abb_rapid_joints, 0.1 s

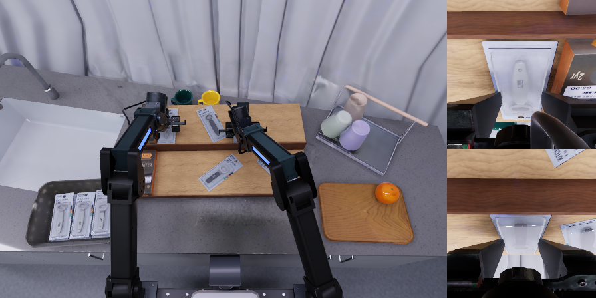R joints 20 143 109 -16 13 16, 581 -56 104, 63 2 -78, -3 100 0, 50. L joints -2 144 116 -33 0 -3, 587 235 107, 45 1 -89, -2 100 0, 49. Camera -5 -6 1035, 47 2 -88, 1 -100 -1
T_ROB_R: MoveAbsJ [20.3,143.4,108.5,-15.8,12.9,16.4], vmax, fine, tool0;
T_ROB_R: g_MoveTo 49.8;
T_ROB_L: MoveAbsJ [-1.7,143.7,115.6,-33.0,-0.3,-2.9], vmax, fine, tool0;
T_ROB_L: g_MoveTo 48.7;

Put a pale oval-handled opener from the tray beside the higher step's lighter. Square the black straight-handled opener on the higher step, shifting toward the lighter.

T_ROB_R: g_MoveTo 7.0;
T_ROB_L: MoveAbsJ [-1.7,143.9,115.3,-32.6,-0.6,-3.2], vmax, fine, tool0;
T_ROB_L: g_MoveTo 7.0;
